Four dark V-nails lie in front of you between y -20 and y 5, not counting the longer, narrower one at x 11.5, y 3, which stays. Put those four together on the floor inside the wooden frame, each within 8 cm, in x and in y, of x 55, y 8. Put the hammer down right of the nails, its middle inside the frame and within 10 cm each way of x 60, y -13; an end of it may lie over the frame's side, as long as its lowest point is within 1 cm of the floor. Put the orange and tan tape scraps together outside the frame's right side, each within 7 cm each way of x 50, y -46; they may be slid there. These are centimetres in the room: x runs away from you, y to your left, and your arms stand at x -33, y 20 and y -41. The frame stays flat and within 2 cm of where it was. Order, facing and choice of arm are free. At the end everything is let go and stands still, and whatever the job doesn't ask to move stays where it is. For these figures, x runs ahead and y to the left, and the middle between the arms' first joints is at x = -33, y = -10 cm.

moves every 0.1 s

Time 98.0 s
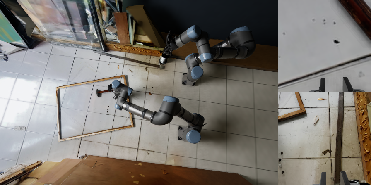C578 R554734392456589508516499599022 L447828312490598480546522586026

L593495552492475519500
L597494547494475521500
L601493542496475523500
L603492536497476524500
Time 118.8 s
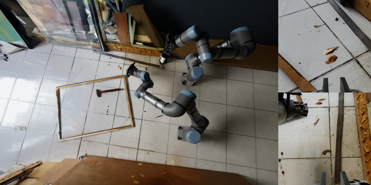C578 R554734392456589508516499599022 L470804377442569543560500580019

L512485486
L506494493
L502498496
L501500498
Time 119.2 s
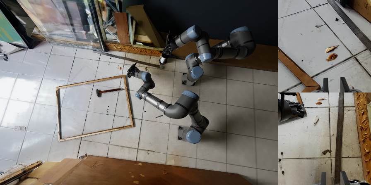C578 R554734392456589508516499599022 L472801375442569543560500580019

hold
hold
hold
hold
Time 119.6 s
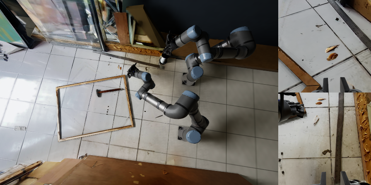C578 R554734392456589508516499599022 L472801374442569543560500580019

hold
hold
hold
hold
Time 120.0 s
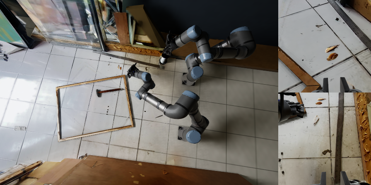C578 R554734392456589508516499599022 L472801374442569543560500580019

hold
hold
hold
hold
